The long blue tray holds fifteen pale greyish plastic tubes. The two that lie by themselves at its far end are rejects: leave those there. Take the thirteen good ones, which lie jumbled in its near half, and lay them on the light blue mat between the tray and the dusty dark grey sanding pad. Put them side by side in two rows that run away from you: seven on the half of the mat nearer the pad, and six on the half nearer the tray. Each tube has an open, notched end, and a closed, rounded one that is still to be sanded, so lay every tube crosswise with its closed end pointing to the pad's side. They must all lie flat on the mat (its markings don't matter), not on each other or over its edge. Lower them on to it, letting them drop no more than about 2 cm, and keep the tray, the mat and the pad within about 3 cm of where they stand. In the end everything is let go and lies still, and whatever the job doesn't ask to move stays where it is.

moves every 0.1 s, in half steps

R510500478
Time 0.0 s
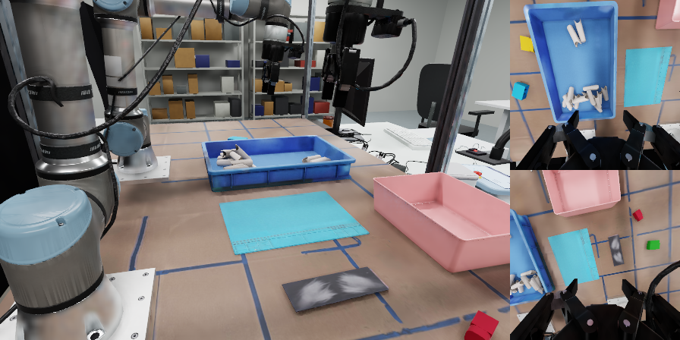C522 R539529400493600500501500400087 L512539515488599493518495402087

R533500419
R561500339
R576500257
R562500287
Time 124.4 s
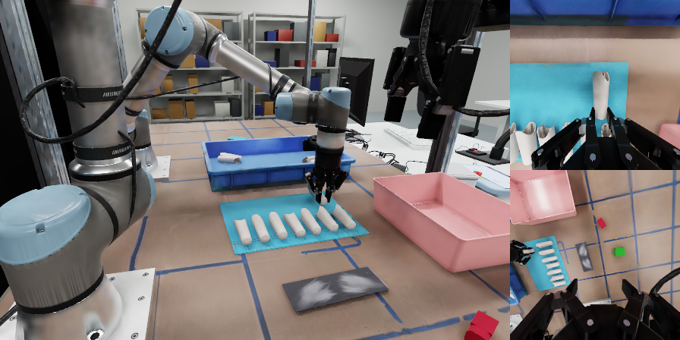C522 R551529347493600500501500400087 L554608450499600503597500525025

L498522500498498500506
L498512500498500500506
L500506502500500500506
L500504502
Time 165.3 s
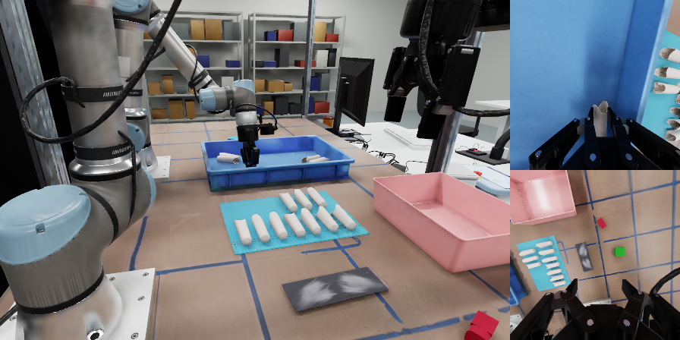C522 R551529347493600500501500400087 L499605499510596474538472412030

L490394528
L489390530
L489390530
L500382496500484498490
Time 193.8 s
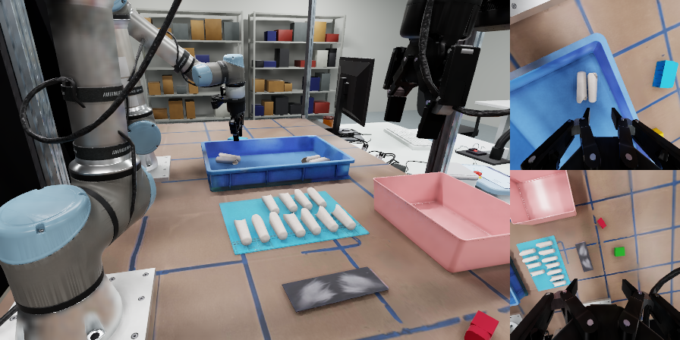C522 R551529347493600500501500400087 L484588552503599514522486596046

L504504494
L502502498
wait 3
L500514500
L500524502
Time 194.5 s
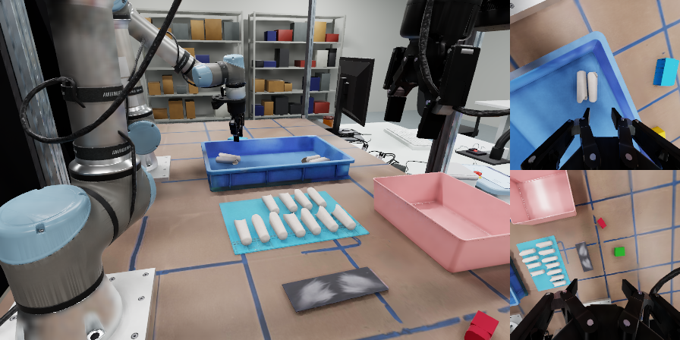C522 R551529347493600500501500400087 L484589552503599514524486596046

L500532502
L500536502
L500536504
L500536504
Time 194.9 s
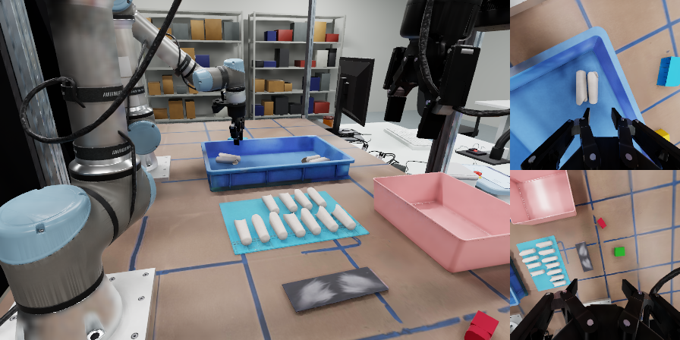C522 R551529347493600500501500400087 L484593552504599514524486596046

L500532504
L500530504
L500526504
L500524504
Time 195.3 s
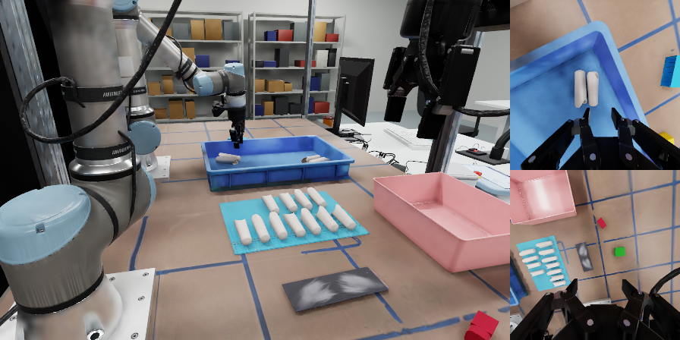C522 R551529347493600500501500400087 L484596553503599514524486596046

L500522504
L500520502
L500518502
L500516502
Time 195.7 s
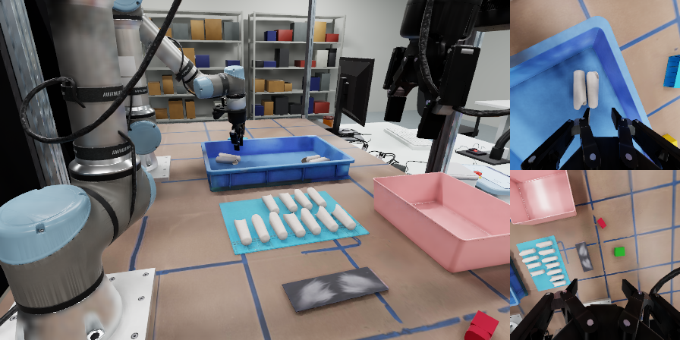C522 R551529347493600500501500400087 L484599553503599514524486596046

L500514502
L500514502
L500510502
L500510502
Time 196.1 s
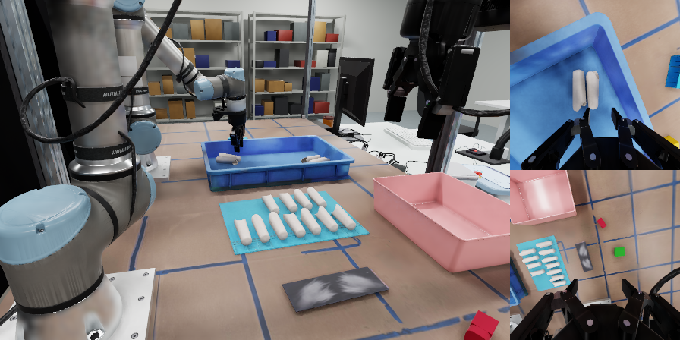C522 R551529347493600500501500400087 L485600553503599514524486596046

L500508502
L500508502
L500508500
L500510500
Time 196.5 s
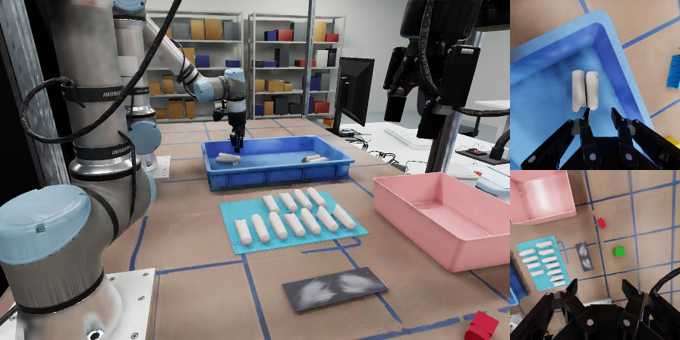C522 R551529347493600500501500400087 L485601553503599514524486596046

L500510500
L500510500
L500508502
L500508502
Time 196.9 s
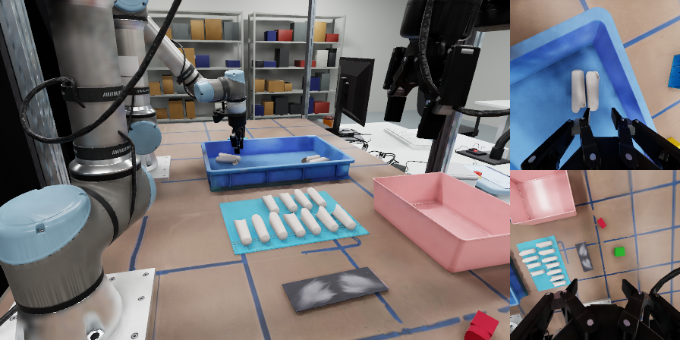C522 R551529347493600500501500400087 L485602553503599514524486596046

L500508502
L500508502
L500506500
L500504500
